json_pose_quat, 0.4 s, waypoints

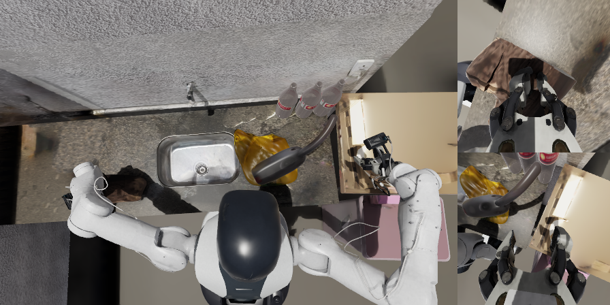R 347 -458 302, 53 27 -80, 40 -92 -5, 74. L 195 725 57, -25 37 -90, 82 57 1, 9. Camera 154 -5 1357, 18 6 -98, 2 -100 -6
{"right": {"position": [0.347, -0.458, 0.302], "rotation": [0.085, -0.931, -0.186, -0.304], "gripper": 0.074}, "left": {"position": [0.195, 0.725, 0.057], "rotation": [0.201, -0.451, -0.863, -0.109], "gripper": 0.009}}

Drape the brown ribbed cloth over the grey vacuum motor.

{"right": {"rotation": [0.086, -0.930, -0.186, -0.305], "gripper": 0.075}, "left": {"position": [0.194, 0.723, 0.070], "rotation": [0.199, -0.451, -0.863, -0.115], "gripper": 0.000}}
